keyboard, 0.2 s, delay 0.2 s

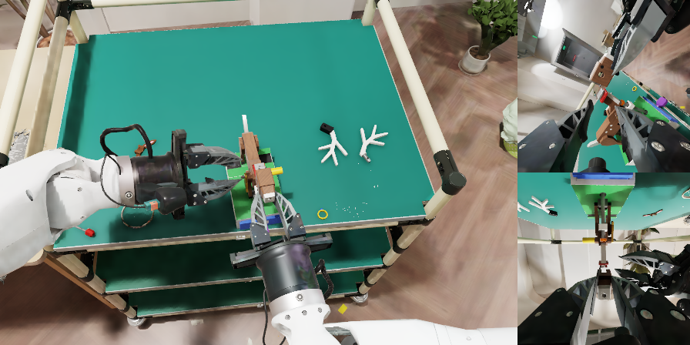R 17 567 294, -22 3 97, -98 -1 -22, 24. L -41 570 344, 91 30 28, -11 84 -53, 36. Camera 746, 1 86 51, 100 -1 0

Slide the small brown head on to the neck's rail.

R> d1 x24 L> d1 f4 k8 q2 l3
